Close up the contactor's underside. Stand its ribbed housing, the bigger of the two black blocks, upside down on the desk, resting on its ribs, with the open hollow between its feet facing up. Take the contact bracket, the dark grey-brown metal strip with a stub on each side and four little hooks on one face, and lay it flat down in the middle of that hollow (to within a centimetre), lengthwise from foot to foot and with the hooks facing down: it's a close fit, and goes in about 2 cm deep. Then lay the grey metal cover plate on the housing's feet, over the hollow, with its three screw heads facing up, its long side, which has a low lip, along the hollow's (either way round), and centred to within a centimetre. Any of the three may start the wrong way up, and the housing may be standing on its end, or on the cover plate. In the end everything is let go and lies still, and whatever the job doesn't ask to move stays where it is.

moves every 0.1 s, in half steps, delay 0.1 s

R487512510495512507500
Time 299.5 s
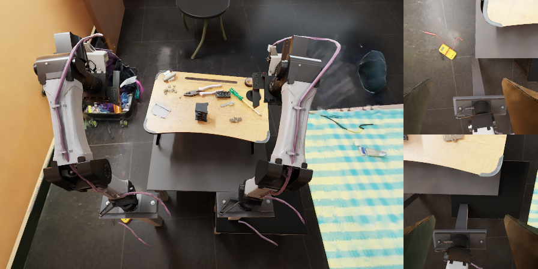C563 R564648364499588548600499504087 L427654363500587550600499502087

R474522517489526511500
R454538532480546521500
R441548540475562525500
R435550545474572530500
R433544547476580529500
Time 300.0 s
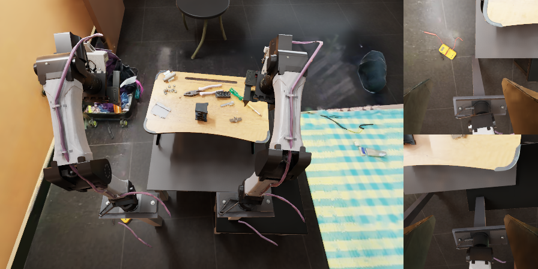C563 R558657368498593537599508485087 L427654363500587550600499502087

R434538549480582529500
R430534551480584529500
R428534554480582531500
R425534556480582531500
R421534557480582533500
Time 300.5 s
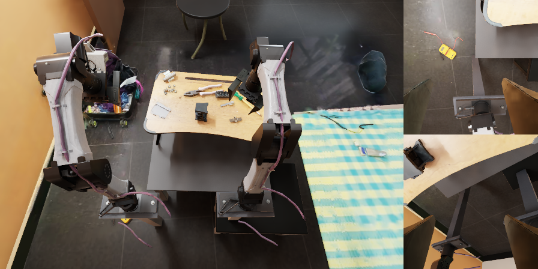C563 R547671374496598518578514439087 L427654363500587550600499502087

R417534559480582533500
R417536559478582535500
R415538559476580535500
R414544555474580536500
R412552552470580536500
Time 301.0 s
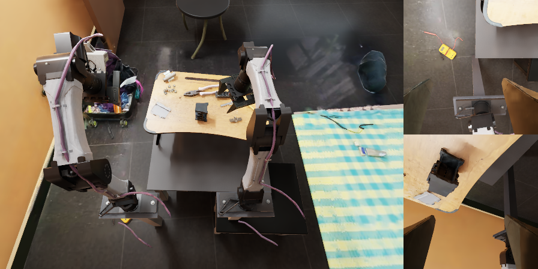C563 R532682382484598508538514409087 L427654363500587550600499502087

R417558541468574534500
R420562537468568532500
R436558522475548521500
R451554508482530514500
R470532502489516507500
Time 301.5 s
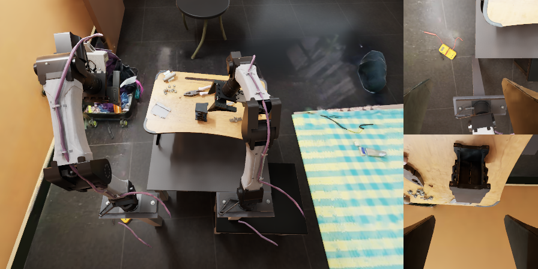C563 R517695388470595504499504400087 L427654363500587550600499502087

R482516498493508505500
R488504502497506504500
R490504501
R490502499
R490502499
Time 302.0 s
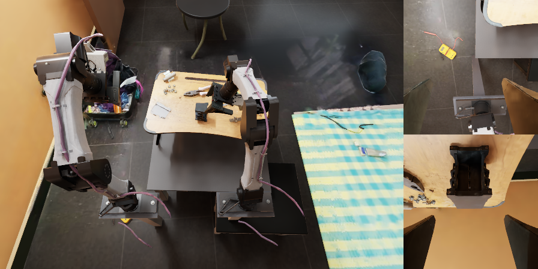C563 R516698388469595503494501400087 L427654363500587550600499502087

R490500499
R490500499
R490500499
R490500499
R490498499
R490498501
R490498501
R490498501
R490498501
R490498501
R492498501
R492500501
R496500501
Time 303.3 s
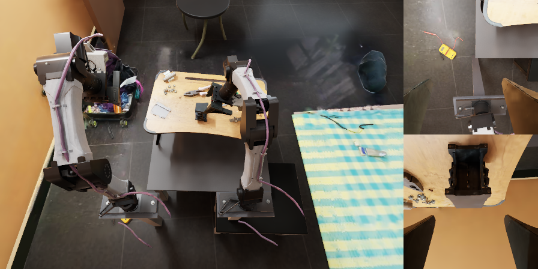C563 R515698388468595502493500400087 L427654363500587550600499502087

hold
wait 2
R486520504
R474540505
R472554500
R477558495
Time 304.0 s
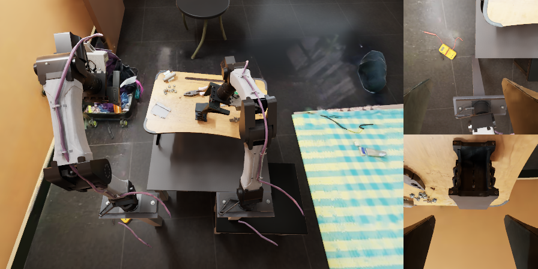C563 R512701389467594505494503400087 L427654363500587550600499502087

R483552496
R488544498
R492536497
R494532497
R494528497
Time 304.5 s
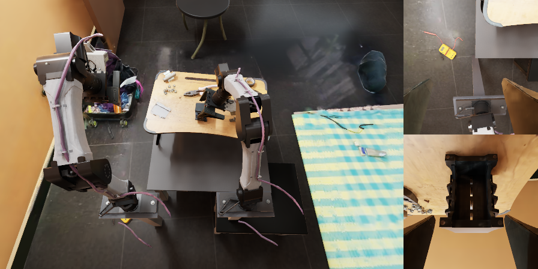C563 R508709389467594504494502400087 L427654363500587550600499502087

R494526497
R498520496
R500520498
R500520498
R498522498
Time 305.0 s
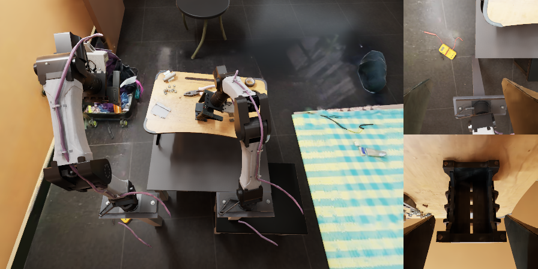C563 R506712390467594504493501400087 L427654363500587550600499502087

R498522496
R499518496
R501514496
R502510498
R502510498
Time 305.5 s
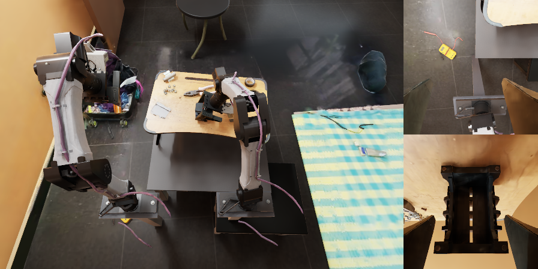C563 R506714389466594503493501400087 L427654363500587550600499502087

R502510498
R502510498
R502510498
R504510498
R504508498
R504504499
hold
hold
R504502499
hold
R502502500
hold
hold
R502502500
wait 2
R502502500500500500460
R502502500500500500460
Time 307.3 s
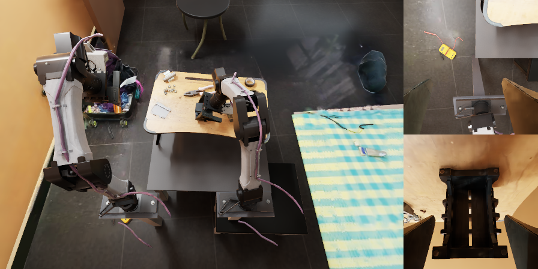C563 R506715389467594503493500400078 L427654363500587550600499502087

R502502500500500500460
R502502500500500500460
R502502500500500500460
R502502500500500500460
hold
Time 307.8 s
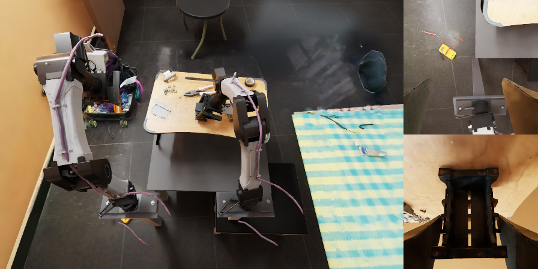C563 R506715389467594503493500400068 L427654363500587550600499502087

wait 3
R501486504504500501490
R499470508506500501490
R499434508
R501396508
R496392513521488487490
R489398524537474475490
R486418518547462462490
R488430516551454455490
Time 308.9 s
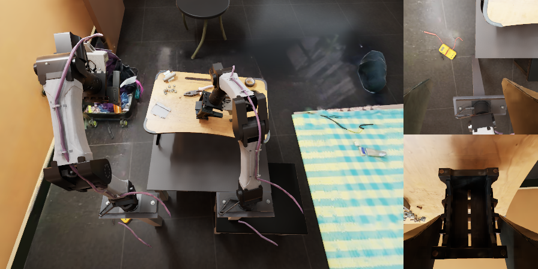C563 R506709387477597500499500400068 L427654363500587550600499502087

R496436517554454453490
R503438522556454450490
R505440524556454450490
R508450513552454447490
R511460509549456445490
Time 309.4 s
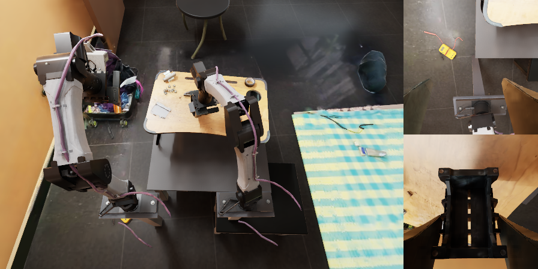C563 R504707390503597523532521408064 L427654363500587550600499502087

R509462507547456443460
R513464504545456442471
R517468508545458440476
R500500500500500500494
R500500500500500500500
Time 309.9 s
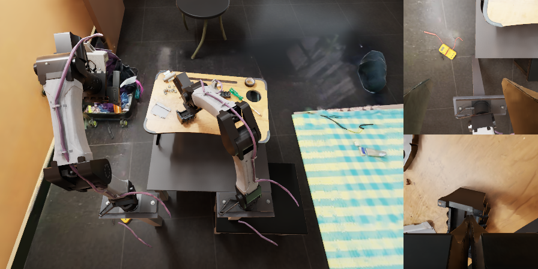C563 R502708391520585548564526427000 L427654363500587550600499502087

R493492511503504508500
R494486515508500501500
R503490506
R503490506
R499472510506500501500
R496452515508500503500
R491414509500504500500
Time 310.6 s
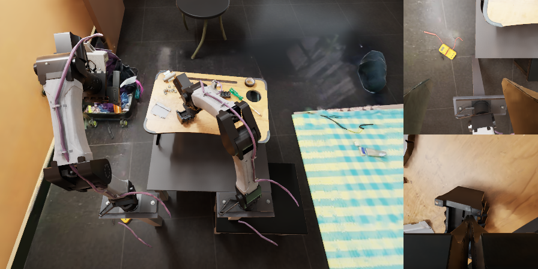C563 R501709390519586547562527427000 L427654363500587550600499502087

R487376508494508497500
R453386526490518499540
R431428529479526497540
R441494528486522500540
R461534527501516506540
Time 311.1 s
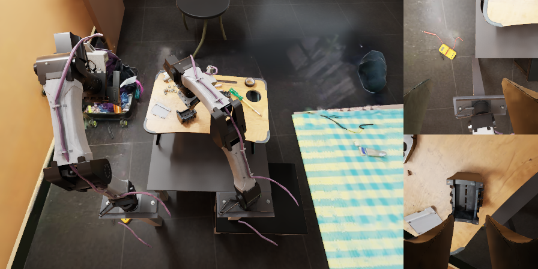C563 R498694390530591529558507419042 L427654363500587550600499502087

R486514514505510507540
R497490506505506505522
R501482504504504503505
R501482504504504503500
R501482504504504503500
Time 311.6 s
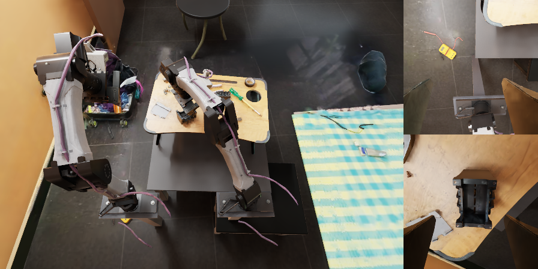C563 R494699391530592527555507417086 L427654363500587550600499502087

R501482504
R500482502
R500482502
R500482502
R501482504
R501482504
R501480504
R501480504
R501480504
R501480504
R501480504
R501480504
R500480502
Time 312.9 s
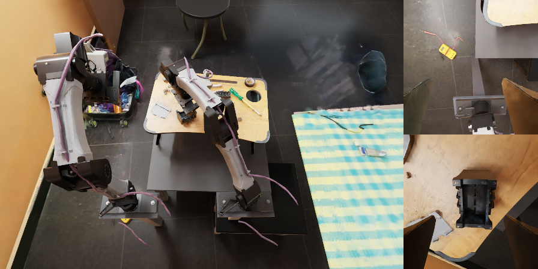C563 R494699391530592527554507416086 L427654363500587550600499502087

R498480502
R498482502
R498482502
R498482502
R498482502
R500482502
R500482502
R498482502
R498482502
R498482502
R500480502
R500482502
R498482502
R498482502
R498482502
R498482502
R498482502
R498482502
R498482502
R498482502
R498482502
R498482502
R500482502
R500482502
R500482502
R498482502
R498482502
R498482502
R498482502
R498482502
R498482502
R498482502
R498482502
R498482502
R498482502
R498482502
R498482502
R498484502
R498484502
R498486502
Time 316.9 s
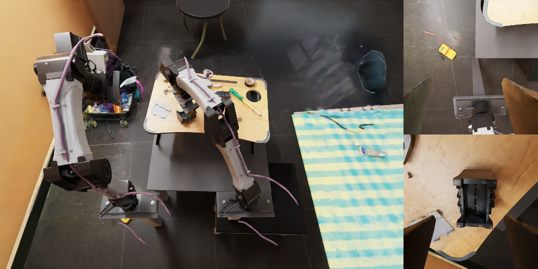C563 R494699391530592527553508416086 L427654363500587550600499502087

R498486502
R504506503494498499500
R508526503486498498500
R505546505486496498500
R509576507485498494500
R514588502485498492500
R516588500487496492500
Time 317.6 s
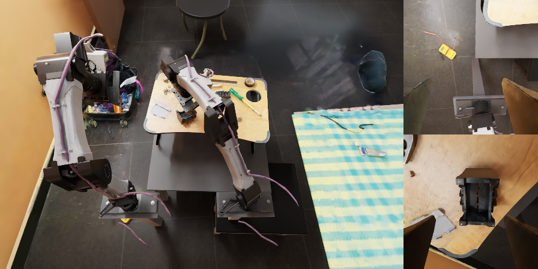C563 R494699392528592526553508416086 L427654363500587550600499502087

R515574494487496492500
R517566494487496492500
R516562496489498493500
R516564496489498493500
R517558494489498493500
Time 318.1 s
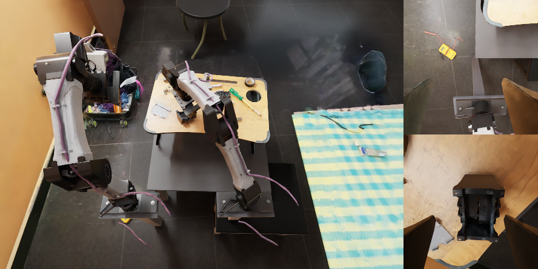C563 R494706393528593525553506416086 L427654363500587550600499502087

R516552496489496493500
R516552496489496493500
R516552496491496493500
R515556494489498493500
R517554492489498493500
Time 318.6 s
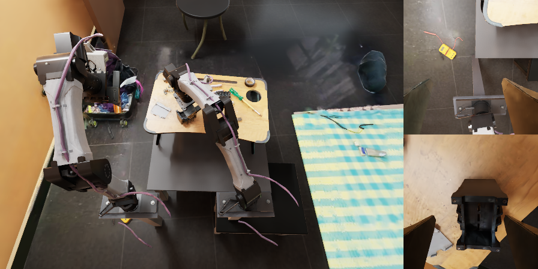C563 R495710393528593525553506416086 L427654363500587550600499502087

R515550494491498493500
R517548492489498493500
R515542494489498493500
R513540494491498493500
R513540494491498493500
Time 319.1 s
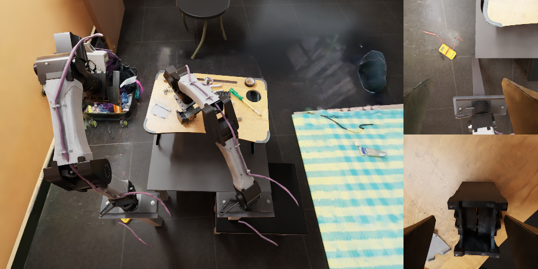C563 R495712393528593524553506416086 L427654363500587550600499502087

R513540494491496493500
R513540494491496493500
R513540494491498493500
R515540492489498493500
R515540492489498493500
R515540492491498493500
R513540492491498493500
R515538492491498493500
R513536494491498493500
R513536494491498493500
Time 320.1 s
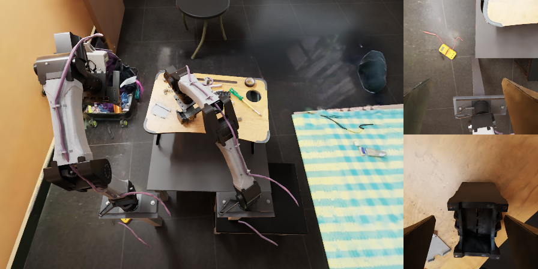C563 R495712393528593524553506416086 L427654363500587550600499502087

R513536494491498493500
R513536494491498493500
R513536494491498493500
R513534494491498493500
R511528494493498495500
R508514497
R504508498
R502506498
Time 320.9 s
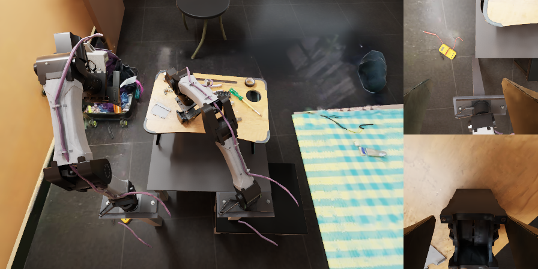C563 R496716393530593522554502416086 L427654363500587550600499502087

R502506498
R502506500
R504506499
R504510499
R506514497
R508518497
R510516497
R506508499
R504502499
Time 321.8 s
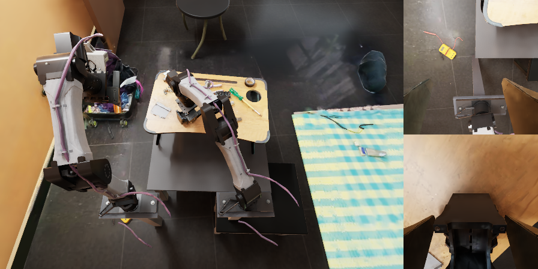C563 R497718392531593521554501416086 L427654363500587550600499502087

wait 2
R500496502
R500496502
R500496502
R500496502
R500496502
R500496502
R502496502
R502496500
R502494500
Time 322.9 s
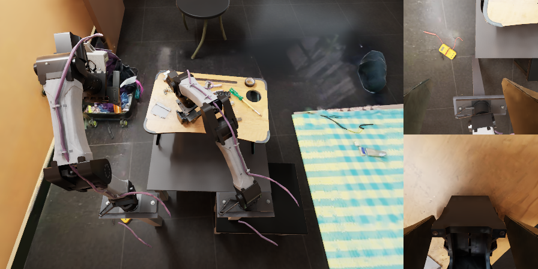C563 R497719392531593520554500416086 L427654363500587550600499502087

R500492502
R500492502
R500492502
R500492502
R500492502
R500492502
R498490502
R500490502
R498490502
R500490502
R500490502
R500492502
R500490502502500502460
R500490502502500502460
R500490502502500502460
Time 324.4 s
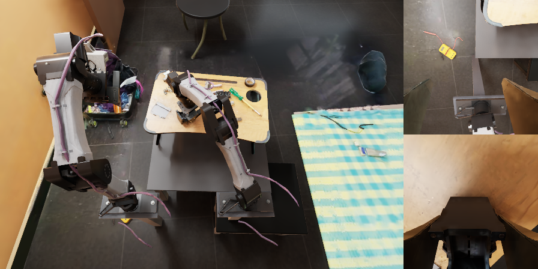C563 R498720392531593520554500416068 L427654363500587550600499502087

R500490502502500500460
R500490502502500500460
R500490502502500502460
R500490502
R500490502
R500490502
R500490502
R497472506504500501490
R493456511506500503490
R495418511506496503490
